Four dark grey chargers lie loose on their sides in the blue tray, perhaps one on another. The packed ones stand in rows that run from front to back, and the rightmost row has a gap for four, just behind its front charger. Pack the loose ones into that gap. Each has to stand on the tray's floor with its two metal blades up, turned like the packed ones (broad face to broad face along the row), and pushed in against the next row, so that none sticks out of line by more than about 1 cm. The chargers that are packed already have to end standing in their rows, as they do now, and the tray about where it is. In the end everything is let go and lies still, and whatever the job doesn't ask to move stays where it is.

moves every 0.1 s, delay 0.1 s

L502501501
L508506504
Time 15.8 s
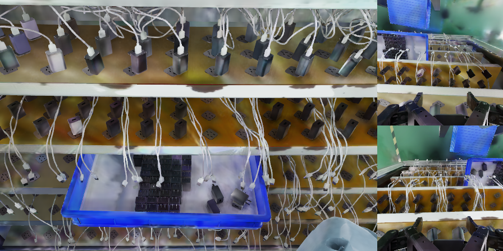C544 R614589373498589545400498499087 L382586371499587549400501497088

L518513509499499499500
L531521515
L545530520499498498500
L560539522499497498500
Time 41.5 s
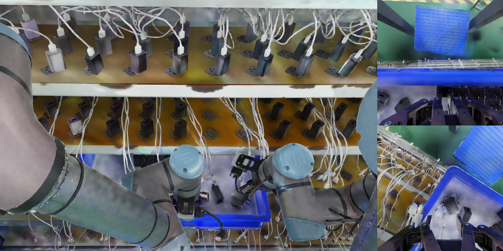C544 R549690377492591541414515452051 L498705368500598520400500503027

L500488500
L500485500
L500483500
L501485500497492498500
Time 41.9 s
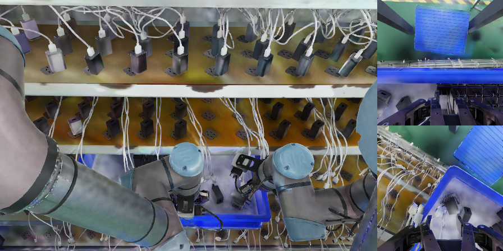C544 R549690377492591541414515452051 L498702368500598520400500503024

L501487500495485496500
L501489499492477493500
L501491499491473492500
R495504501 L501492499490471491500
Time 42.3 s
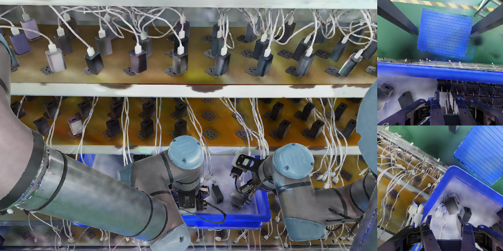C544 R549690377492591541414515452051 L498699367502599516401503490024

R491507502 L501493499490470490500
R486510503501500500500 L501494500491473491500
R483511504 L501495500492476492500
R481512504 L502496500493479493500
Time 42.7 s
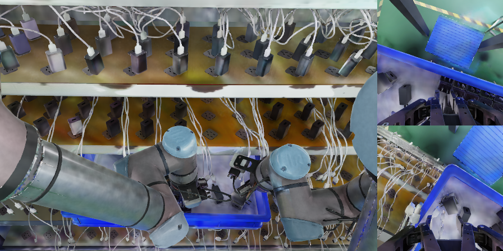C544 R546691377492591542414515451051 L498698367506599509406509466024

R480512504502500501500 L502497500494482494500
R480512503 L502497500494483494500
R479512503 L501497500494484494500
R479512503502500501500 L501497500494484494500
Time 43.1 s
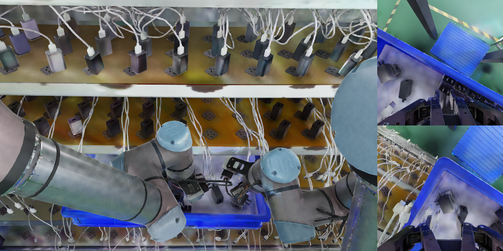C544 R542694378492590543414515452051 L499697367510599505413511452024

R479512503 L501498500495485494500
R479512503 L500498499494485494500
R479512503502500501500 L501498499494485493500
R479512504 L500498499494485493500
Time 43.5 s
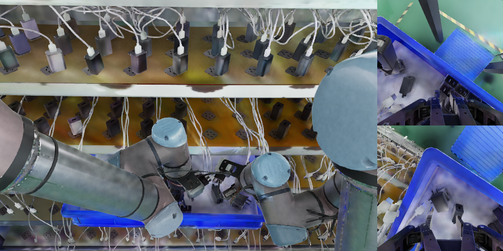C544 R537697379491590544414515452051 L499696367515599502420513441024

R480512504 L501498499494485493500
R480513504502500501500 L501498499493482492500
R481513504 L501498499491478491500
R481513504502500501500 L501498499489475489500
